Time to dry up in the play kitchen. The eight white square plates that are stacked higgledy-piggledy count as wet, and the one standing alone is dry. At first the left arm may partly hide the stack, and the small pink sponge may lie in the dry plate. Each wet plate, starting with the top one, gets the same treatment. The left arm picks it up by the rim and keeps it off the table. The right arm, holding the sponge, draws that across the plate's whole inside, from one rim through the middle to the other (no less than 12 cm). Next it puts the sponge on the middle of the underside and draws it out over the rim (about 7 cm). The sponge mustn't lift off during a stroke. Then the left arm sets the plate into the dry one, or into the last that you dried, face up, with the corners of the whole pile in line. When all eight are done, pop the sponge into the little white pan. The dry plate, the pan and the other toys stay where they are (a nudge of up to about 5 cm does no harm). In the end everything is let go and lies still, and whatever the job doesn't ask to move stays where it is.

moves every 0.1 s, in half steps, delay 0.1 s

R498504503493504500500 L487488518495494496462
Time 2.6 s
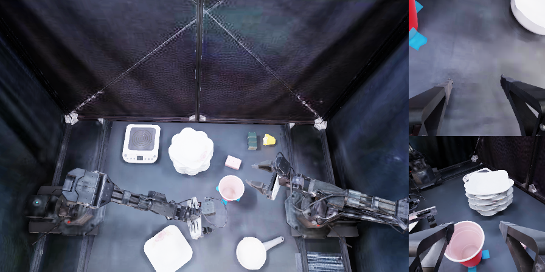C565 R542760333415537536455484412061 L510803296567574493511480403061

R498506506486508499500 L474478533492486494462
R496508509476512500500 L467458553485478489475
R495506514473516500500 L465444569483474485493
R495500516476516500500 L469446566485474487500
R494500518476518500500 L466448564484476488500
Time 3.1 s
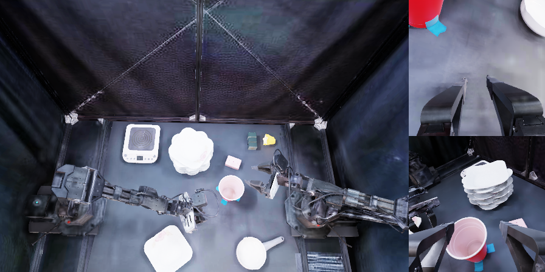C565 R542763334417543536450472418061 L503800303570571495521472406024

R493500520473518500500 L462448566482474487500
R494498518477516501500 L465452561485478487500
R496498519476520500500 L463452565483478485500
R495500521473522500500 L459454564481478486500
R494500518478518499500 L466458557485484487500
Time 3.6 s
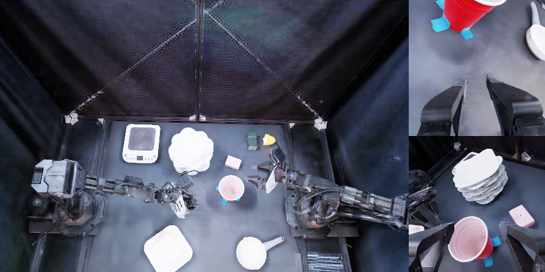C565 R541765336422551536440457433061 L495791314576565499536456418023

R495500521478518499500 L466460557487484488500
R495500521476522500500 L460458558483480485500
R496498519480518500500 L466466550487482488500
R496498519478520499500 L466466554484480488500
R495500521473524500500 L462462556478478486500
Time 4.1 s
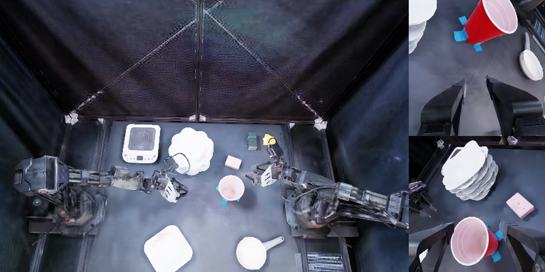C565 R540767338428559536432447450061 L488784325581558502543442431023

R496498519480520500500 L469470549484482491500
R496498519480520500500 L467470553484482488500
R495498521476524500500 L460466555479480488500
R496498519483520500500 L468472548484482491500
R496500519481522499500 L464472553484482491500
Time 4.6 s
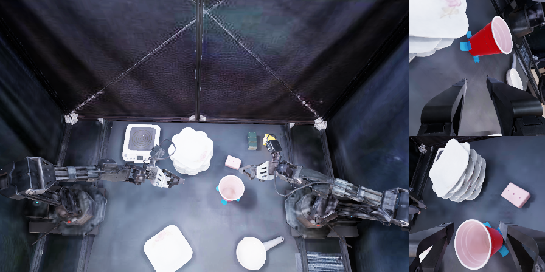C565 R540769341434567535425440473061 L480776335585552505547427450023

R494498522478526499500 L461470553478480489500
R496498519483518500500 L468474548484484491500
R498496520483520500500 L464476553484482491500
R496498522478526499500 L460472555478478489500
R494496518483522500500 L466478547483482493500
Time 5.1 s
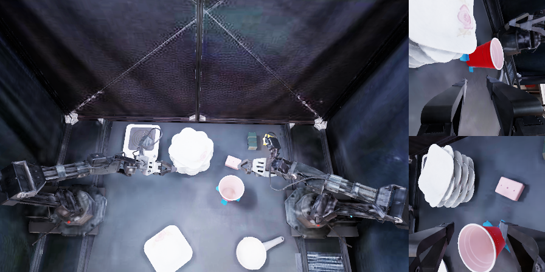C565 R539771343441573533421438495061 L474770343588546509547417470023

R496498522483524500500 L461484553483480493500
R496498522480528500500 L456486560477478491500
R496500526477534498500 L448490571471474489500
R496500526475536497500 L447494573472474487500
R496500526475536497500 L455500559475478490500
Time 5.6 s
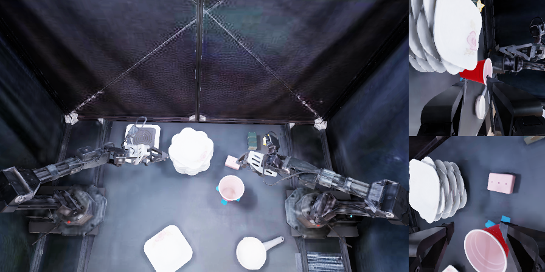C565 R538773346449581530422442524061 L465766355590542515543410494023

R496502526475536497500 L463500547480482490500
R496498526477536498500 L479502529489490495500
R497500525478538496500 L490504517496494499500
R497500525478538496500 L496506509
R497500525480538498500 L497508508
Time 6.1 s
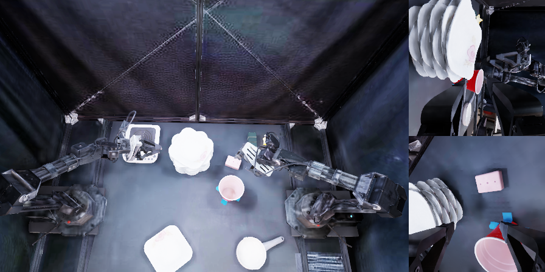C565 R537776350460588525431453556061 L460765361590539519538408507023

R497498528481538496500 L496506509
R497498528481540496500 L497506508
R497500528481540496500 L497506508
R498500526482540494500 L497502508
R498500526484542495500 L498502506
